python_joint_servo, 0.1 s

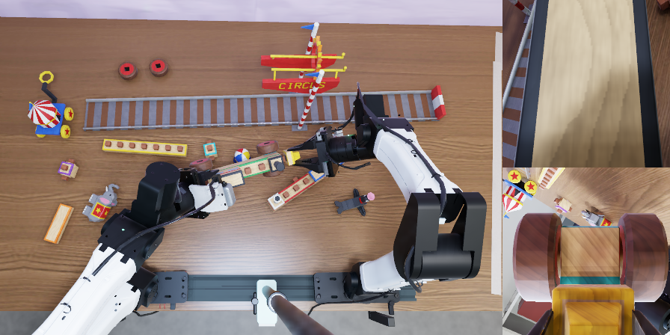R joints 0 99 60 -50 -63 58, 290 -96 152, 0 89 -45, -83 -25 -49, 31. L joints -27 51 28 -17 17 52, 231 80 167, 53 -60 -60, -83 -25 -50, 31. Camera 40 21 912, 28 -2 -96, 0 -100 2
right.servo_j([0.001, 1.720, 1.044, -0.871, -1.101, 1.015])
right.gripper.move(0.031)
left.servo_j([-0.479, 0.889, 0.491, -0.298, 0.301, 0.909])
left.gripper.move(0.031)

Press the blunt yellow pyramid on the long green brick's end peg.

right.servo_j([0.002, 1.709, 1.033, -0.855, -1.099, 1.031])
right.gripper.move(0.000)
left.gripper.move(0.000)
